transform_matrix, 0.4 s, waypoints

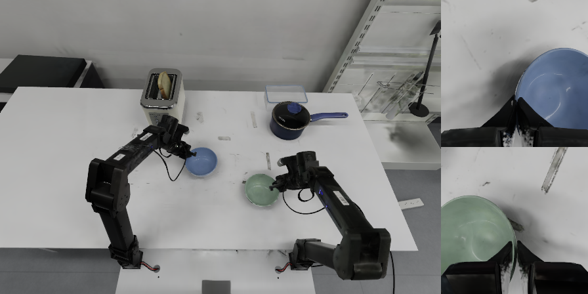R 259 -228 50, 28 40 -87, 39 -88 -27, 4. L 388 120 49, 20 -44 -88, -51 -81 29, 3. Camera -107 8 883, 54 -2 -84, 0 -100 2
right matrix: 0.877 0.389 0.280 0.259 0.263 -0.879 0.397 -0.228 0.401 -0.274 -0.874 0.050; gripper: 0.004
left matrix: 0.836 -0.512 0.197 0.388 -0.393 -0.810 -0.436 0.120 0.382 0.287 -0.878 0.049; gripper: 0.003

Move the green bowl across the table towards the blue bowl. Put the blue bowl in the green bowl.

right matrix: 0.878 0.386 0.283 0.260 0.261 -0.882 0.393 -0.208 0.402 -0.271 -0.875 0.085; gripper: 0.000
left matrix: 0.837 -0.510 0.198 0.390 -0.392 -0.811 -0.434 0.146 0.382 0.285 -0.879 0.141; gripper: 0.000
